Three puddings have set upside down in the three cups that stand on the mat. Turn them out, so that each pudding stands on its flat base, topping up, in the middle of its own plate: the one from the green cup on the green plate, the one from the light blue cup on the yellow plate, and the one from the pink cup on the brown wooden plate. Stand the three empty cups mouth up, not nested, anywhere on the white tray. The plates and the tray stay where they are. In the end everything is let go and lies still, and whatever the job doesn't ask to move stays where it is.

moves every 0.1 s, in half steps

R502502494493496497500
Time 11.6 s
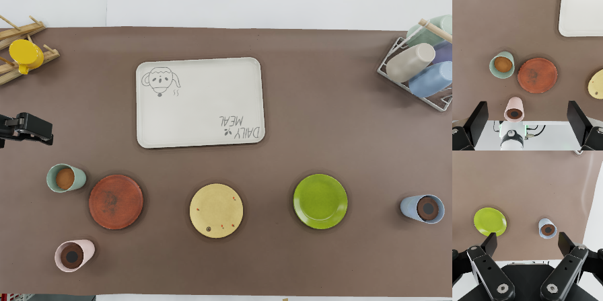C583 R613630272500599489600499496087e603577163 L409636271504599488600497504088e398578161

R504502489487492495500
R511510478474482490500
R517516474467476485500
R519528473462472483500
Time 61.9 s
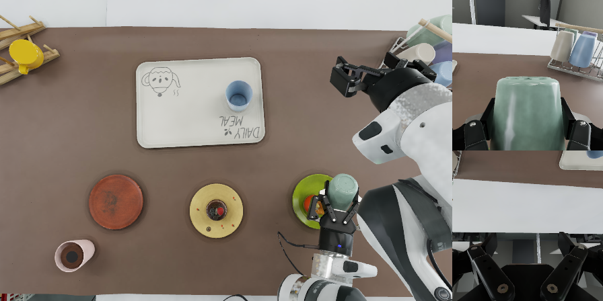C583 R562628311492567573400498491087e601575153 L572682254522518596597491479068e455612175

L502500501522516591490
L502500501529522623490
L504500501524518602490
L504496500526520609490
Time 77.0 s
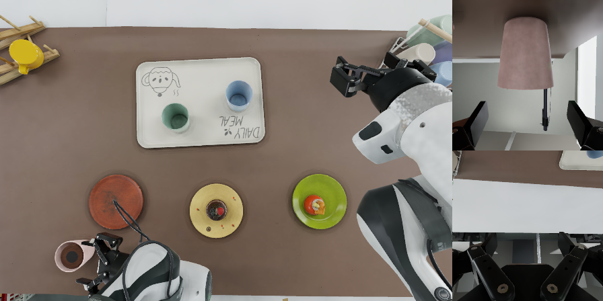C583 R562628311492567573400498491087e601575153 L407690205405530508491499400088e412578152

L503500503
L503498503
hold
hold
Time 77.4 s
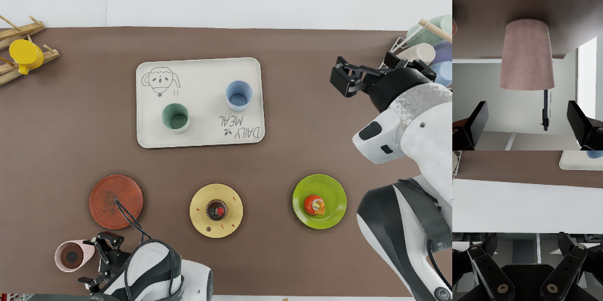C583 R562628311492567573400498491087e601575153 L408690206405530508491499400088e413578153

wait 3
L501512498
L504526500
L498552499
L493576502
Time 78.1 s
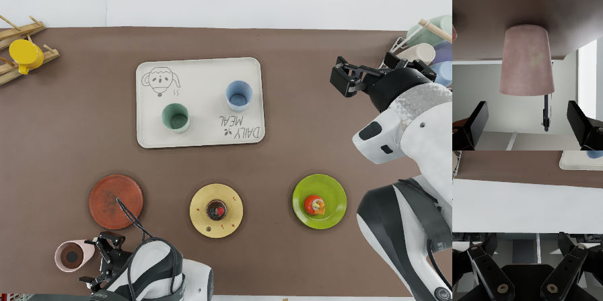C583 R562628311492567573400498491087e601575153 L408693206405530508491498400088e414579155

L477580504
L462572504
L454558501
L464538499
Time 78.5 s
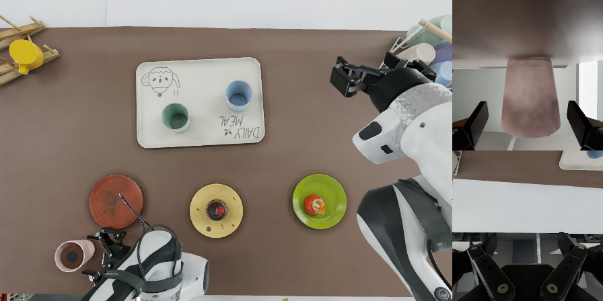C583 R562628311492567573400498491087e601575153 L404702207405529508491497400088e419582161

L467526497
L469518496504500495500
L469516496504500495500
L470514495504500495500
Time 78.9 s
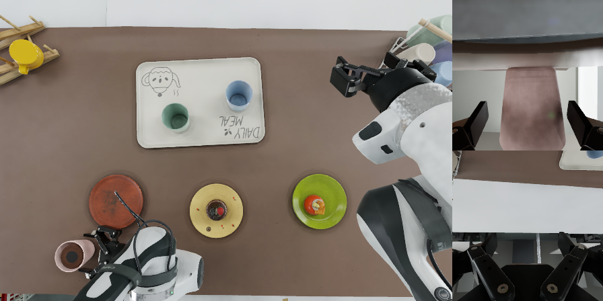C583 R562628311492567573400498491087e601575153 L401705207405529507492497400088e419582163

L471512493504500495500
L473512493506500496500
L473512493506500496500
L474512494506500496500
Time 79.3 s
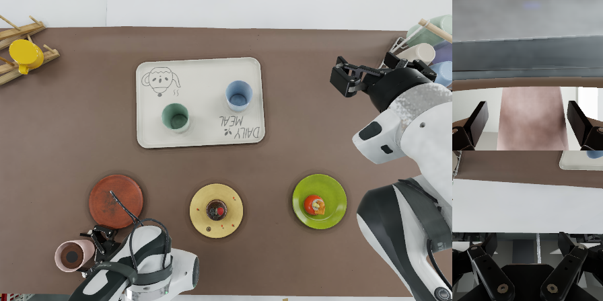C583 R562628311492567573400498491087e601575153 L398706208404529507492497400088e419582164

L479510494504500495500
L484508491504500495500
L488506493504500495500
L490504492504500495500
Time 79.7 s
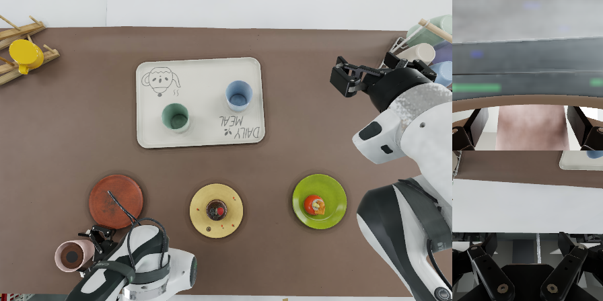C583 R562628311492567573400498491087e601575153 L397706208404529507492497400088e418582164

L492504493504500495500
L492504493504500495500
L491502494504500495500
L493500495
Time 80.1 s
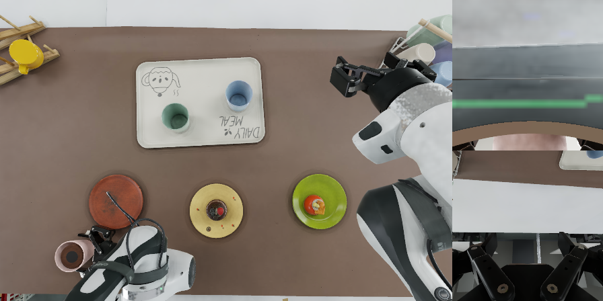C583 R562628311492567573400498491087e601575153 L396708207405530507492498400088e418582164

L496496499
L500494500
L502494501
L502496501
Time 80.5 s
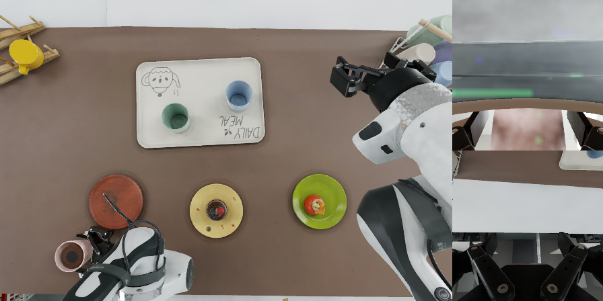C583 R562628311492567573400498491087e601575153 L396707207405531507492500400088e417581162

hold
hold
hold
hold
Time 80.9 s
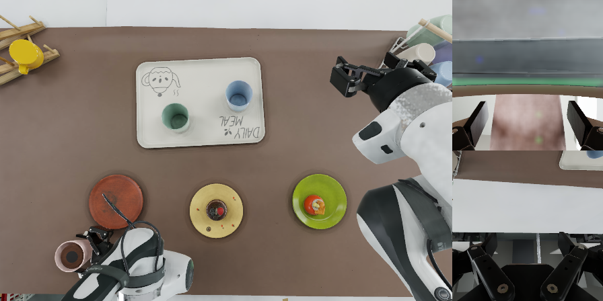C583 R562628311492567573400498491087e601575153 L396707207405531508492500400088e417581162

L502502501499500502460
L502502501499500502460
L502502501499500502460
L503502499499500502460
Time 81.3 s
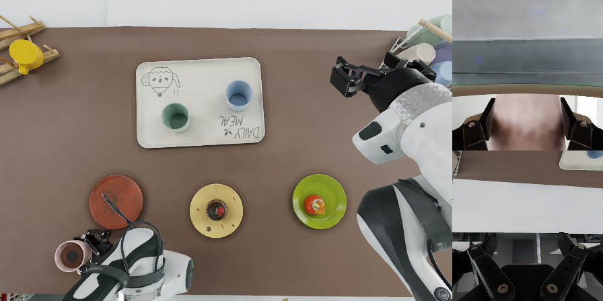C583 R562628311492567573400498491087e601575153 L396707207405531508492500400069e417581162

L503502499499500502460
L503502499499500502460
hold
hold
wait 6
